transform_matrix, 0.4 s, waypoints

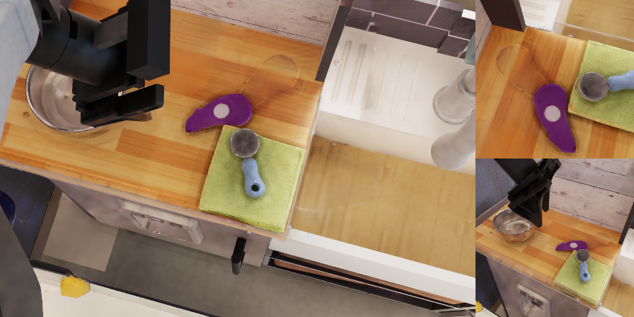R 363 45 98, 18 -61 -77, -96 -27 -1, 56. Camera 152 -120 769, 24 6 -97, 26 -97 0
matrix: 0.205 -0.962 0.178 0.363 -0.742 -0.272 -0.613 0.045 0.639 -0.006 -0.769 0.098; gripper: 0.056

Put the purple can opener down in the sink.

matrix: 0.226 -0.963 0.147 0.358 -0.730 -0.267 -0.629 0.043 0.645 0.035 -0.764 0.091
